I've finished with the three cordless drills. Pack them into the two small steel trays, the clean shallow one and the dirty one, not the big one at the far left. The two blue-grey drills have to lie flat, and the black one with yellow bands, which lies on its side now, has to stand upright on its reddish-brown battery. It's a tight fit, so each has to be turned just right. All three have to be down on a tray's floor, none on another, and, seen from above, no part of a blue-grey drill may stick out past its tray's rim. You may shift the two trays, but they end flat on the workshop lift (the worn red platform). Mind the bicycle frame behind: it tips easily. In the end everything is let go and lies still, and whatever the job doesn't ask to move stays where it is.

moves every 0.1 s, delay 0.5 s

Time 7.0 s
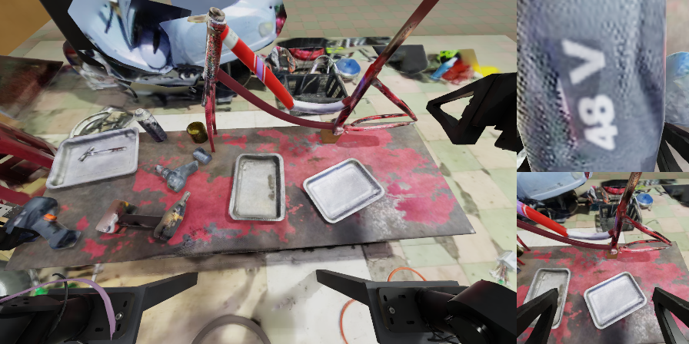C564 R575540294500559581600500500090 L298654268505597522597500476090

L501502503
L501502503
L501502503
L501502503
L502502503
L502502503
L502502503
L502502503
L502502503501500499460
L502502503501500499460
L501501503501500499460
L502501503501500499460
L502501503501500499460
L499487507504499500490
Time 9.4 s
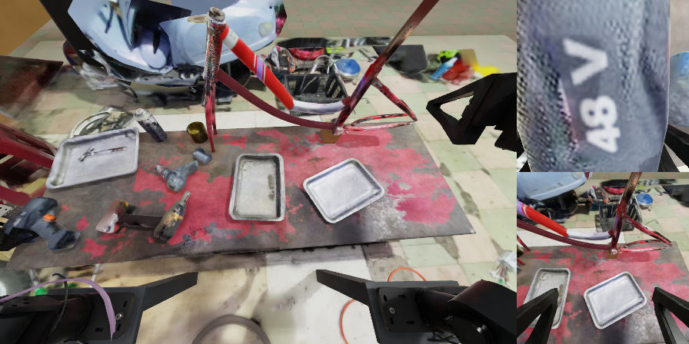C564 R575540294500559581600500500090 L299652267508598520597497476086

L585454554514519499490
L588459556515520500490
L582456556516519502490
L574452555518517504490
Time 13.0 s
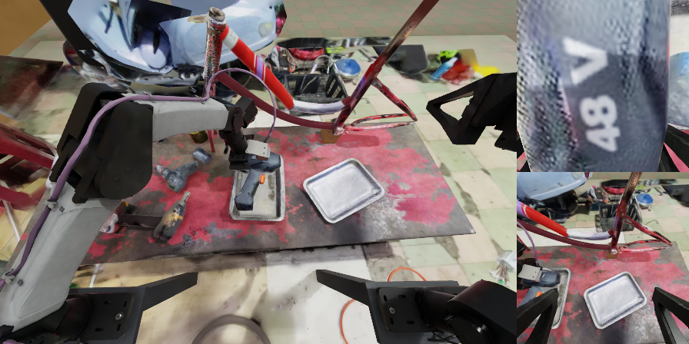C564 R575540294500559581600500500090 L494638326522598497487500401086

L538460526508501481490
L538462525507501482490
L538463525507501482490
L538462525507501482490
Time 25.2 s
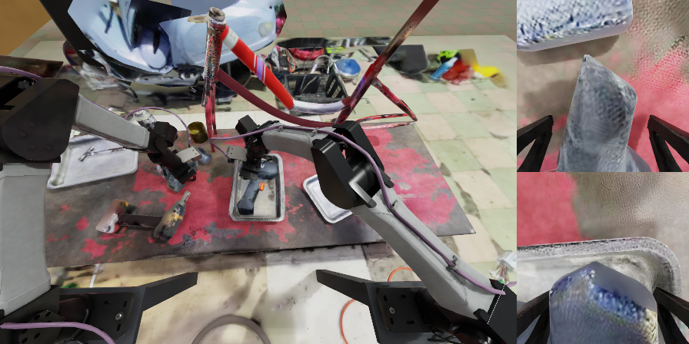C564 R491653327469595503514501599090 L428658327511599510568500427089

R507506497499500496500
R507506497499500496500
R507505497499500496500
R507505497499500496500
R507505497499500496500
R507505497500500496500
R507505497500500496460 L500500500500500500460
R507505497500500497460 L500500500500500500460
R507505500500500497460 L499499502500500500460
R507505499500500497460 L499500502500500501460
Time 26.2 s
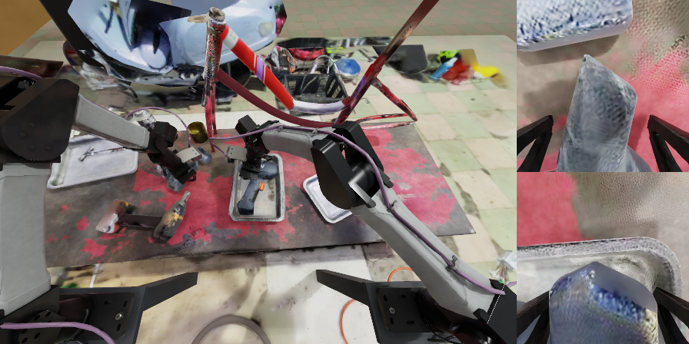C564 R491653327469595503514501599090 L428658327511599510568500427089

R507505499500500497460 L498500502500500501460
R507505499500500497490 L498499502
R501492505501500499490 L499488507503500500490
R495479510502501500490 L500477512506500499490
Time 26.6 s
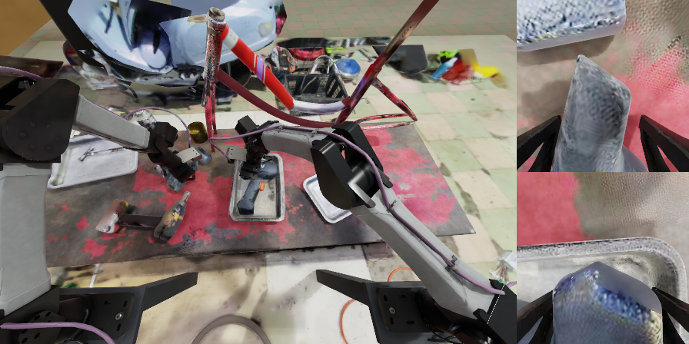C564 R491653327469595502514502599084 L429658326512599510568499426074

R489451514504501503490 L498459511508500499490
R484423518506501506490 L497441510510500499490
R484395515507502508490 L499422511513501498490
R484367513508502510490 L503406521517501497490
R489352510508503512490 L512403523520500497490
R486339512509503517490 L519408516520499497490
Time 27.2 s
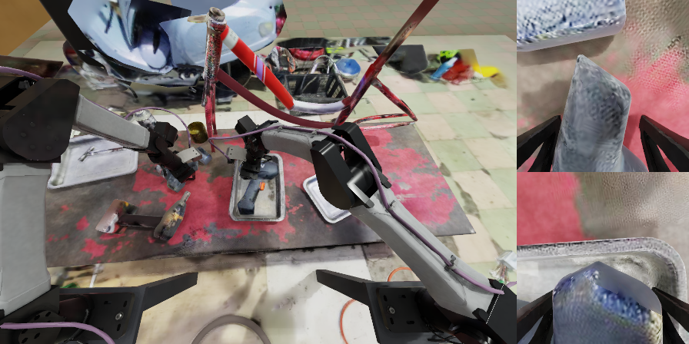C564 R491653327470595502513502599084 L429658326512599510568499426074

R491341522514506522490 L529419502517498497490
R498351531518508525490 L539430488513497497490
R520377532517512524490 L555440493511493496490
R537402532515514522490 L567445503512489494490
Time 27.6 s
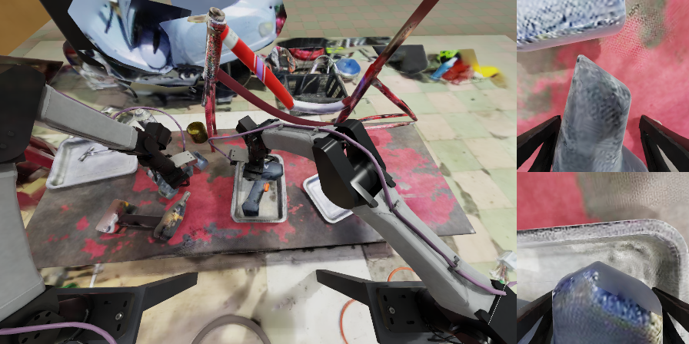C564 R497651324479598499513504599084 L428647317511599506568497427074

R548420531514515521490 L580458517512483493490
R551427530514514520490 L587468524511478492490
R548426532516513520490 L592468531511475492490
R544421536519513520490 L595470534512473491490
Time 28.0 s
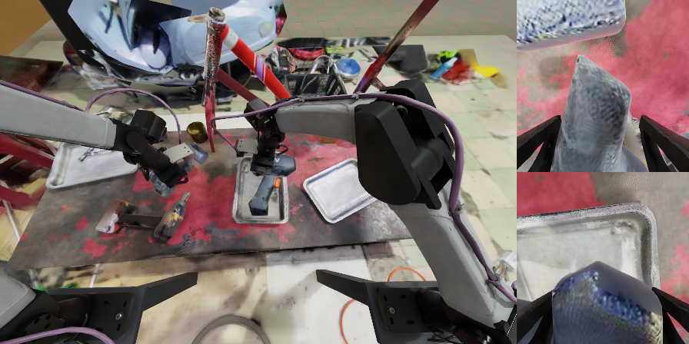C564 R506632322479598501517503598084 L436630310510599512568502427074

R543419540522512520490 L592469531511472491490
R545421541522512519490 L590466526509471491490
R550426540522512518490 L587464524508472492490
R555431538520512515490 L586461523508472492490
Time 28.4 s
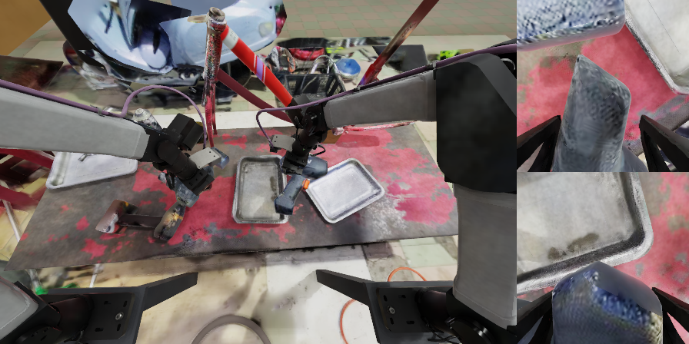C564 R535632321481598503535504593084 L459626304509599511574501433074

R556435534519512514490 L573466522509476493490
R557437532518511512490 L561471521508478493490
R544450531517509512490 L543482524509483493490
R534462530516507511490 L533491527510487492490
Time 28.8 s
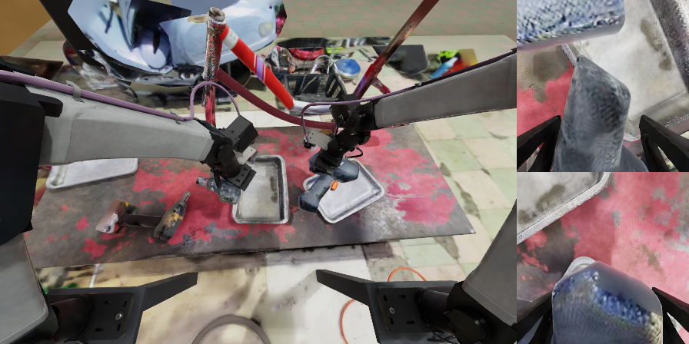C564 R561629322480598509551502586084 L489627306509598515586500449074

R514475531516503511490 L520498530511491493490
R499487531516500511490 L517500532512493493490
R486499530514499511490 L521493534513496492490
R482503529514499511490 L527485537514497490490
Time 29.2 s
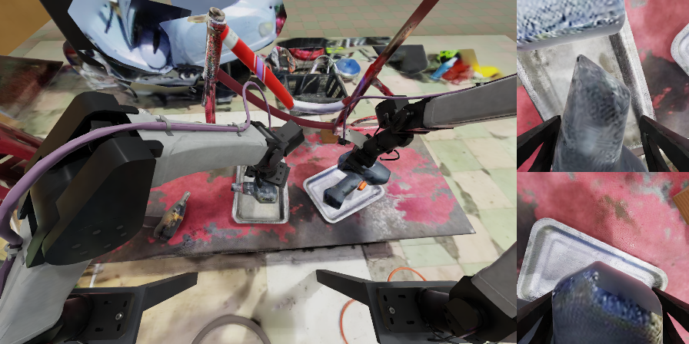C564 R588629322481597513565502576084 L513628306510598517594497465074

R483495531514499510490 L532475539515497489490
R485486536516500509490 L534469540516498488490
R486477541517500509490 L534468538515498489490
R486473543517500509490 L532470535514498490490
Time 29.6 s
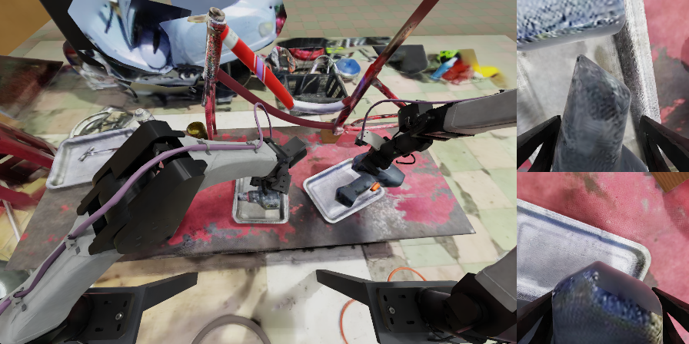C564 R600634322482597517570500572084 L513642304505599515596500472074

R486472542516500509490 L530473534514498491490
R486473540515500509490 L526475532513498491490
R486472541515500509490 L525475531513498491490
R486472543515500509490 L525474532513498491490
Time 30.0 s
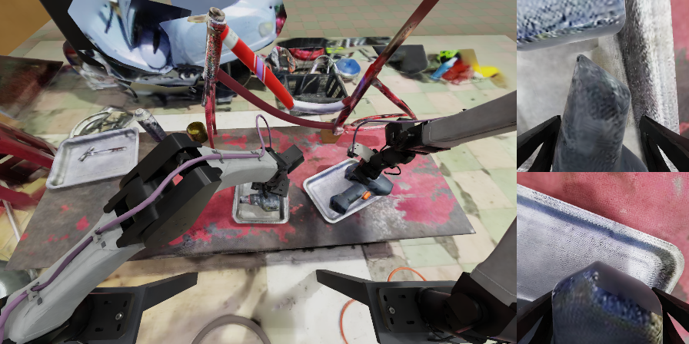C564 R599646319481597514569503572084 L515650305505599515596499473074

R487471545516500509490 L521474527510499493490
R487470547516500509490 L517477523508500494490
R487471547517500509490 L510484516505500496490
R488475546516500508490 L504491510503500498490
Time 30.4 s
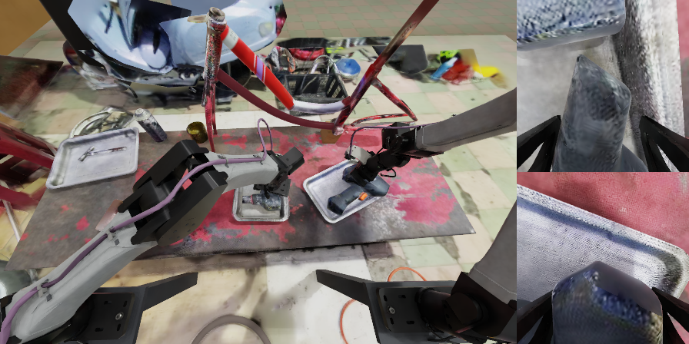C564 R599650320481597515569502572084 L516655306506598516597499474074

R488479543515500508490 L499497504500501500490
R488482541514500508490 L494502498498501502490
R489485535513501507490 L494502498
R489487529511501506490 L495502499
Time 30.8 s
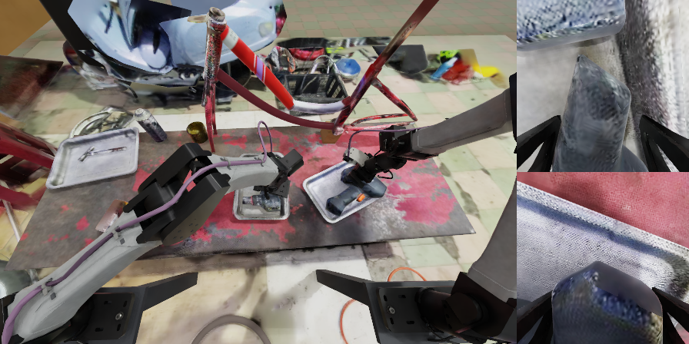C564 R599653320480597515569503572084 L516657306505599516597499474074

R490490524509501505490 L495501500
R491493520508501505490 L495501500
R492495515506501504490 L496501500
R492498511505501503490 L496501500
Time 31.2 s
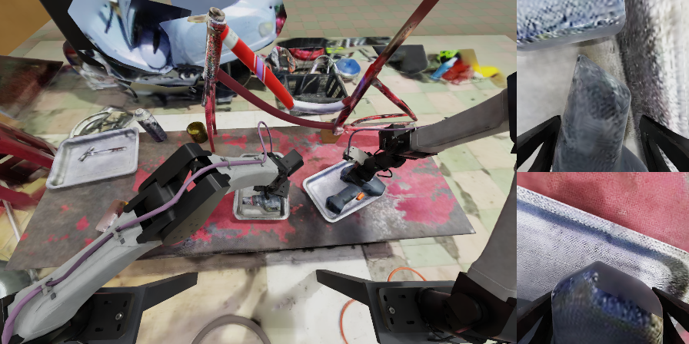C564 R599653321480597516569503572084 L516657306505599516597499474074

R492498511505501503490 L496501500
R492497511505501503490 L496501500
R492497511505501503490 L496501500
R492497511505501503490 L497501499
R492497511505501503490 L497501499
R492497511505502503490 L497501499
R492498511505501503490 L497501500
R493498510505501503490 L497501499
R493497511505501503490 L497501499
R493498510505501503490 L497501499
R493498511505501503490 L497501499
R493497511505501503490 L497501499
R493497511505501503490 L497501499
R492484517507501504490 L507481508503502498490
R491470524509502505490 L518461518507502495490
R490453531511502505490 L527445525510503492490
R489437537513503506490 L536430533514504489490
R489443538513503506490 L536443532513502489490
R489450538513503506490 L535457531513501489490
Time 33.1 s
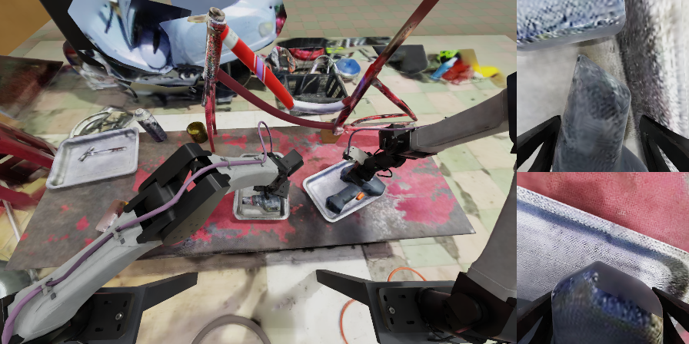C564 R599653321480597516569503572084 L516657306505599516596499474074

R491458540514502506490 L537461533514500487490
R492465542515502505490 L536467532514499487490
R493470542514502505490 L524478521509498491490
R493475540513502505490 L516485513505498494490
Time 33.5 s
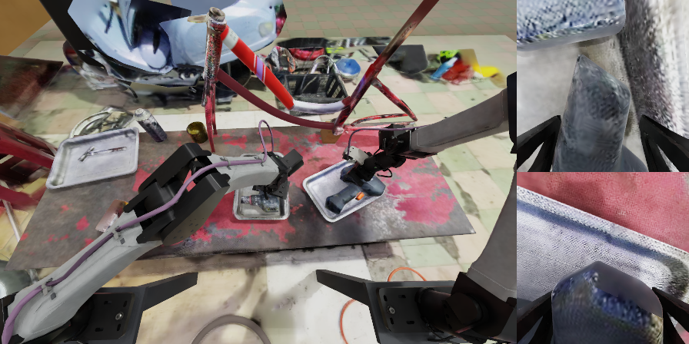C564 R598653321480597516569503572084 L515657306503599514595501469074

R493479539513502505490 L508492505502498497490
R492483539513501505490 L500501497499498500490
R493487531511500505490 L500501497
R495490523509500504490 L501500498
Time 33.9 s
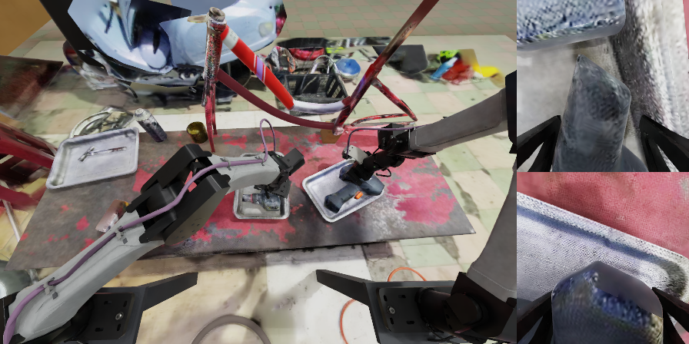C564 R598653322479596517570502572084 L517657307505599515595500468074

R496494515507499503490 L502500498
R497498508504499503490 L502500499
R497498508504499503490 L502500499
R496497508505499503490 L502500499
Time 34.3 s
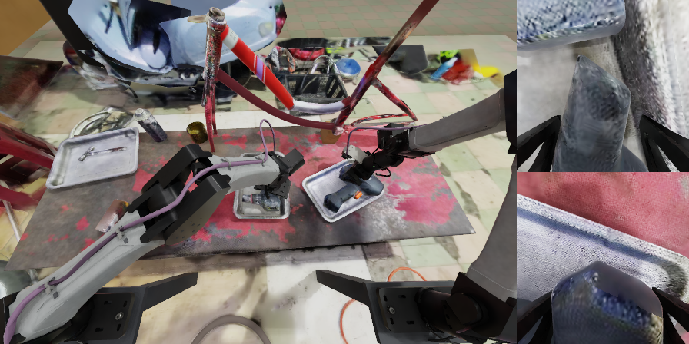C564 R598653322480597516571503571084 L517657307505599515595500468074

R496497508505499503490 L502500498
R496497508505499503490 L502500499
R496497508505499503490
R495498508505499503490
R495498508505499503490 L502500499
R496497508505499503490 L502500498
R496497508505499503490
R496497508505499503490
R495498508505499503490
R496497508505499503490
R496498508504499503490
R496498508504499503514 L500500500500498499514
R496497508505499503506 L500500500500498500510
R496497508505499503505 L500500500500499500509
R496495508504499502500
R497494506503499502500 L502500503
R497494506502499502500 L502500503
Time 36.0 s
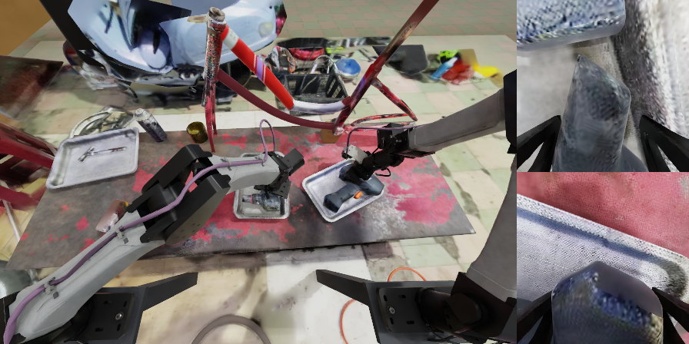C564 R598653322480597516571503571084 L517657307505599515595500468074

R498489505 L502495503
R498484506 L503489503
R498473505 L503477502
R498462505 L503466503
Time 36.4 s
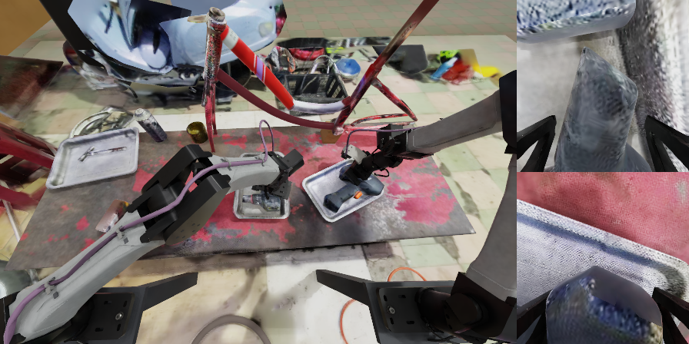C564 R598654324479596519571501571088 L516657306504599513596500470084

R498446505 L505446505502501498500
R498432509503499501500 L506429506503501498500
R497418510505498503500 L503416506503503498500
R496410511506498503500 L499413505504504498500
R491416508507495507500 L482428499503509499500
R485425504507491510500 L467444493501514501500
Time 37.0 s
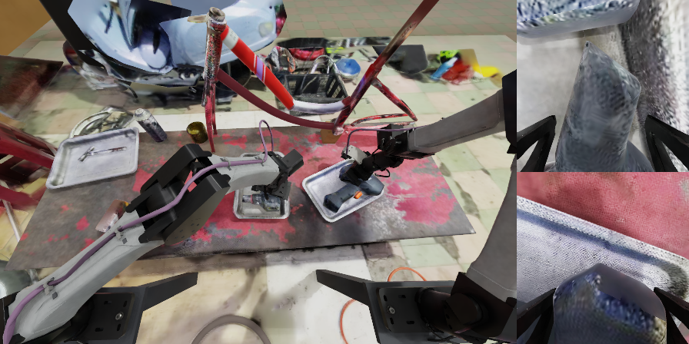C564 R597652322479596517571503571088 L515656305503599512596501471084

R478438501509486515500 L446465488500521502500
R474444501511483518500 L436476491501526501500
R470444503515480522500 L430481491502531500500
R467442503518478524500 L434480494504534497500
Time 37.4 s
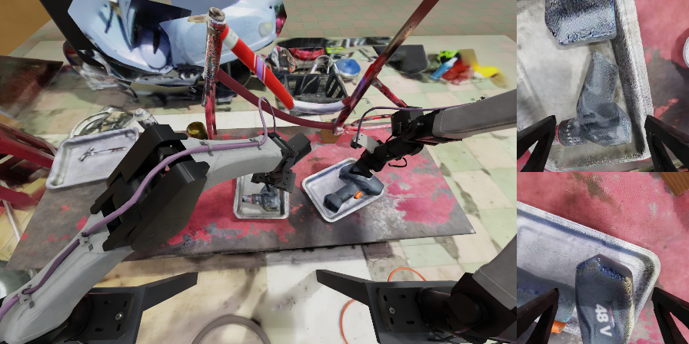C564 R597634323479596518570502571088 L515636305504599513595500470084

R465441503519477525500 L438480495505536496500
R464440502520476526500 L439480495505537496500
R468443502518479524500 L438483495505538496495
R472444504518482521500 L435485494505538497495
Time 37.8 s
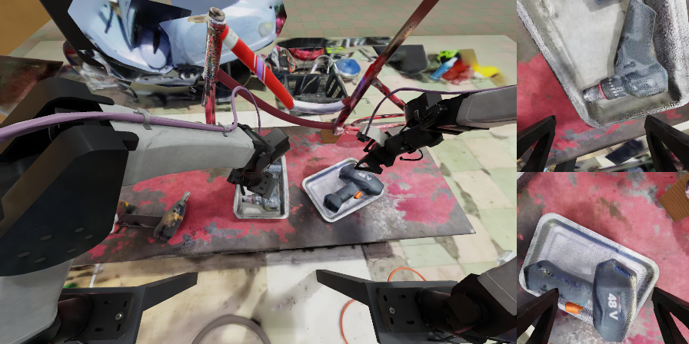C564 R592623321466593516561508579088 L494628296497600505589505455084

R480449508516487517500 L433487492504539498500
R484455509514490514500 L432487491504539499500
R490460510512494510500 L431488490504540499500
R493465510510497508500 L430490489504541500500
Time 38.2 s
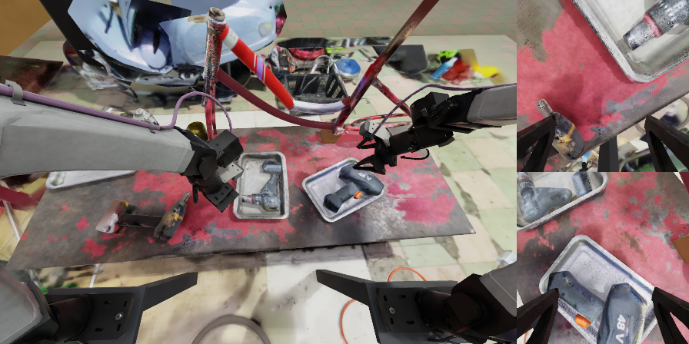C564 R584615318444582515541512590088 L467626290496600501573504432083

R495469509509498506500 L429491488503541500500
R497470510508499505500 L430492488503542501500
R497470510508500505500 L439498491503539502500
R497470510508500505500 L449505492503536502500
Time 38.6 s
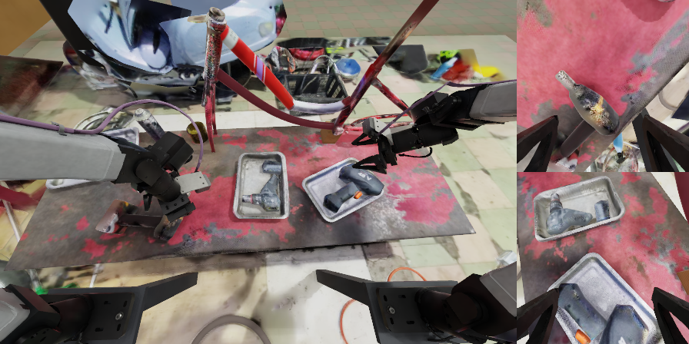C564 R578610317433573513528509596088 L442623284496600499550502413079

R497470511508500505500 L466519497504530502500
R498471511508500505500 L477529500504523502500
R498471511508500504500 L489530504504517502500
R498471511507500504500 L494524508505511501500
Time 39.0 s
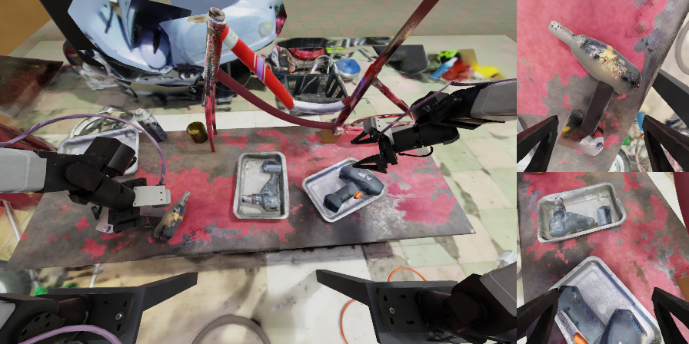C564 R577609317431571512526508596088 L417622277496600499524500403079

R498471511507500504500 L496511513507507501500
R498471511507500504500 L496503512507505501500
R498471511508500504500 L497500508505504501500
R498472510508501504500 L498499504504503501500
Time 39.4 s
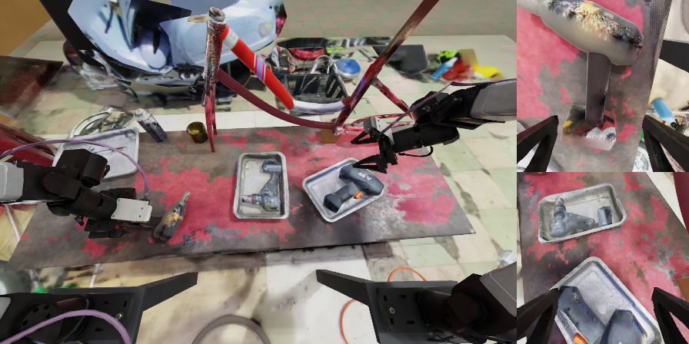C564 R577609317431571512525508596088 L406628273495600497502497400079

R498472511508501504500 L498499501502503501500
R498472511508501504500 L498499500502502501500
R498472511508501504500 L498499500502502500500
R498472511508501504500 L498499500502502500500
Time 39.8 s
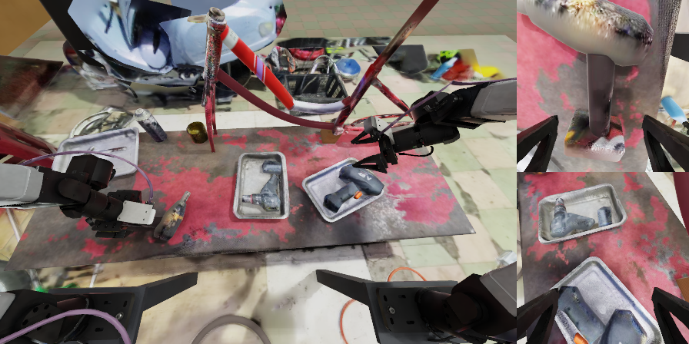C564 R577608317431571512525508596088 L406633275495600500496500400079

R498472511508501504500 L498499500502502500500
R498473510507500504500 L499499500502503500500
R499479508506500503500 L499499500502503500500
R500487505503500502500
R500494502 L499498503
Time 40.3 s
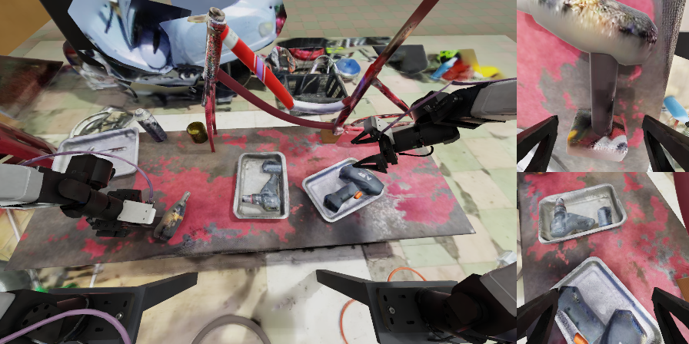C564 R577608317430571512525508596088 L406633276495600501496501400079

R500495501 L499498503
R500495501 L499498502
R500495501 L500498502
R500496501 L500498502
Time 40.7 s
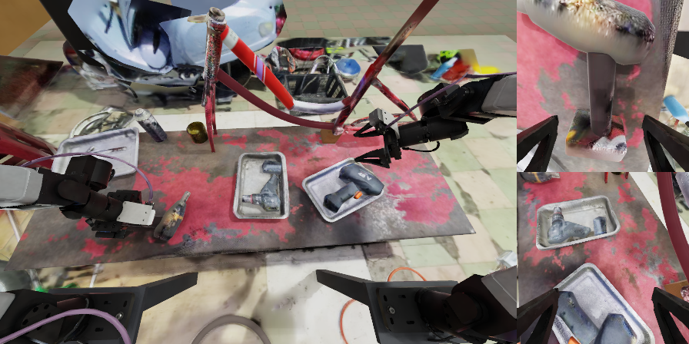C564 R577603320428568516525503597088 L405633275495600501495501400079

R500496501 L500498502
R500496501 L500498502
R500496501 L500498502
R500496502 L500498502
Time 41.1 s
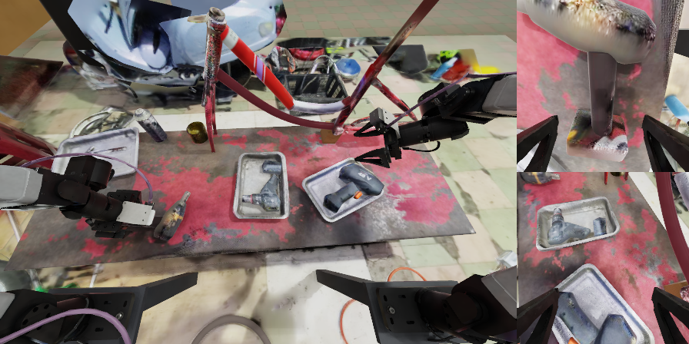C564 R577602320428568517525503597088 L405633275495600502494501400079

R500496502 L500498502
R501497501 L500498502
R500498500 L500498502
hold
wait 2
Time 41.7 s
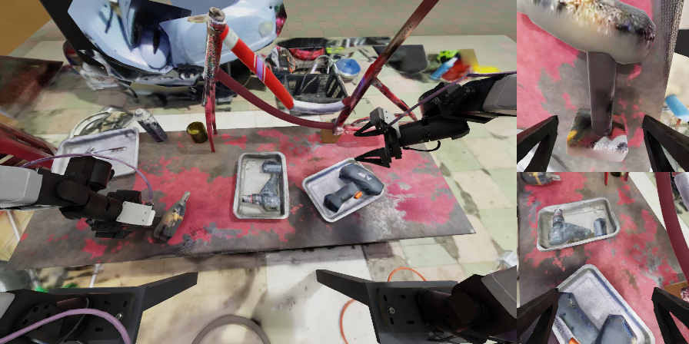C564 R577602320428567516525504597088 L405633275494600502494502400079

hold
hold
hold
hold
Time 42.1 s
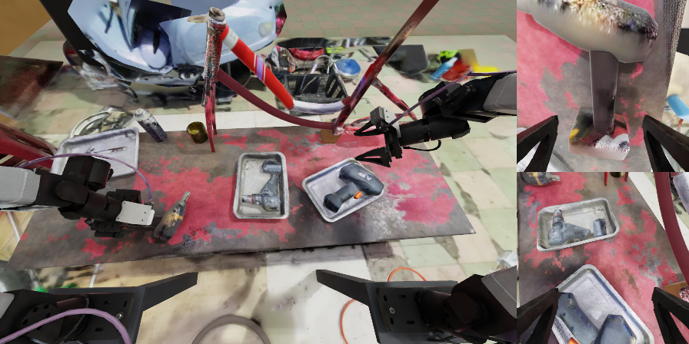C564 R577602320428567517526504597088 L405633276494600503494503400079

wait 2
L500506499
L500511499
L500523498
L500534496499501501500
L500539496
L499537501
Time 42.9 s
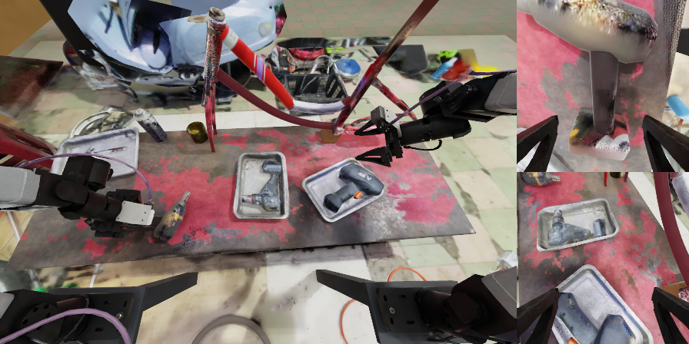C564 R577601320428567517525503597088 L405633276495600503494503400079

L498533506504501501500
L498530508504501501500
L498523509504500501500
L498517509503500501500
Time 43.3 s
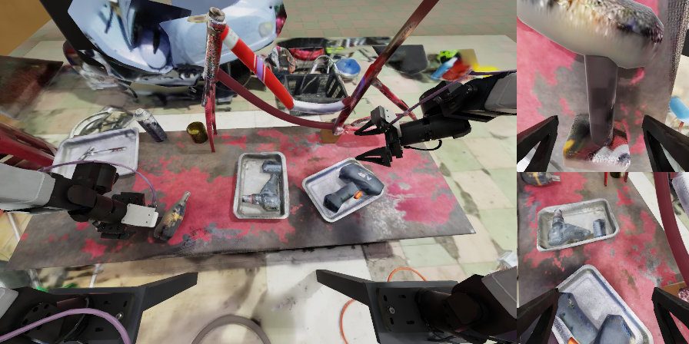C564 R577601320428567517525503597088 L405639274495600502494502400079

L498510508503500501500
L499507505
L500506500
L500506498
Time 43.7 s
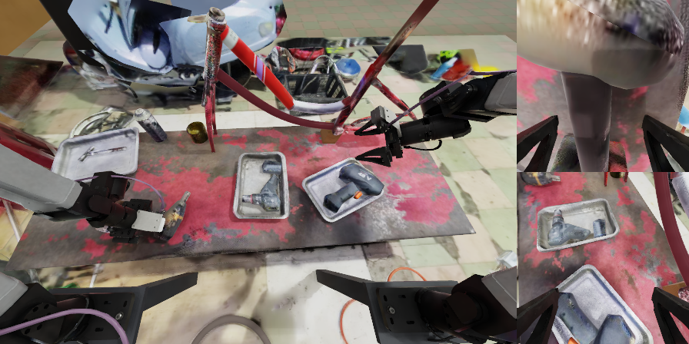C564 R577601320428567517525503597088 L405649273495600501493501400079

L500506497
L500506496
L500506496
L500506496
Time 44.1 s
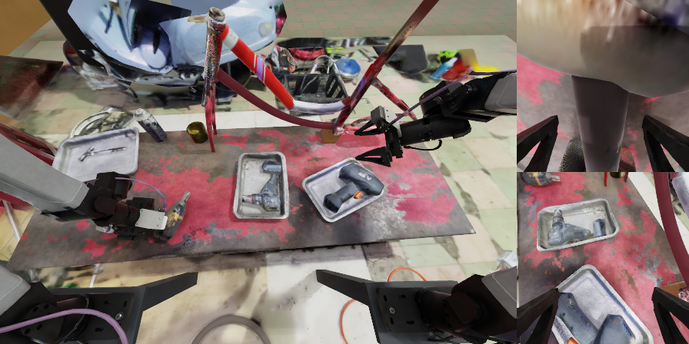C564 R577601320428567517525503597088 L405651276494600505493505400079

L500506496
L500505496
L500504497
L500502499
hold
L500502499
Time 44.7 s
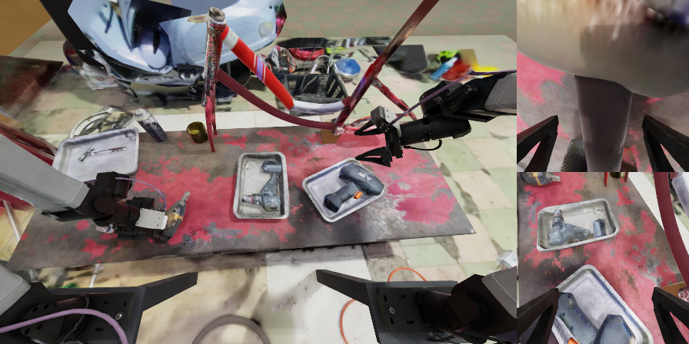C564 R577601320428567517525503597088 L405651276494600506493505400079

L500502498
L500502498
L500501499
L500501498
L500501498
L500501498
L500501498
L500501498499500501460
L500501498499500500460
L500501498499500500460
L500501499499500501460
L500501500500500500463
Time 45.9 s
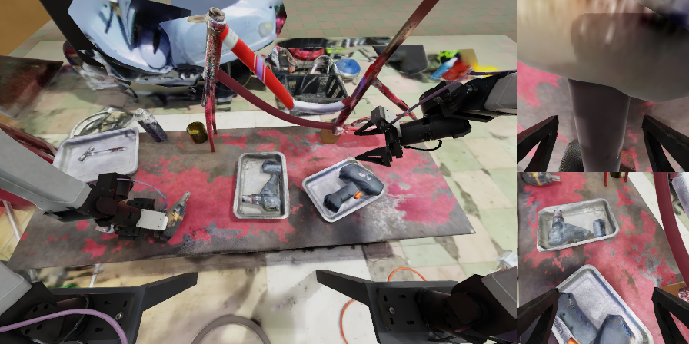C564 R577601320428567517525503597088 L405652276494600505493505400079

L500501500500500500463
L500501500500500500463
L499494504501500501490
L497486507503500502490
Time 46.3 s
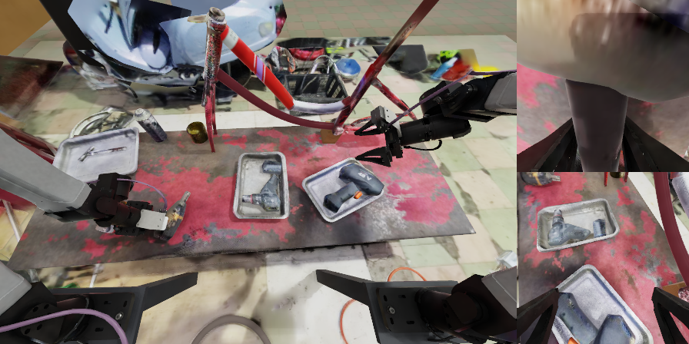C564 R577601320428567517525503597089 L405652275494600504493504400038

L496468511504500503490
L494451516506500503490
L500435528511499500490
L505429540516497497490
L521435546519496489490
L536442545518495481490
L554442548520495472490
